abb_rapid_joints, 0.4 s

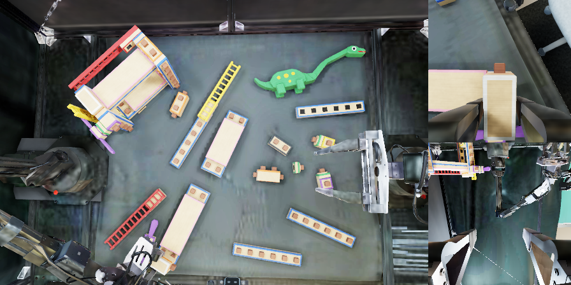R joints -1 -54 67 1 -13 2, -3 -168 300, 0 100 -2, -100 0 4, 61. L joints -49 -2 38 22 36 -39, -241 196 73, -11 -39 -91, -90 43 -8, 31. Camera -6 5 862, 10 6 -99, 0 -100 -6
T_ROB_R: MoveAbsJ [-0.9,-54.2,66.7,0.8,-12.6,1.8], vmax, fine, tool0;
T_ROB_R: g_MoveTo 60.8;
T_ROB_L: MoveAbsJ [-48.6,-2.0,37.7,21.9,35.7,-39.0], vmax, fine, tool0;
T_ROB_L: g_MoveTo 30.9;

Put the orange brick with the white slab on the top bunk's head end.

T_ROB_L: MoveAbsJ [-48.1,-1.5,39.4,22.4,32.8,-39.1], vmax, fine, tool0;
T_ROB_L: g_MoveTo 0.0;
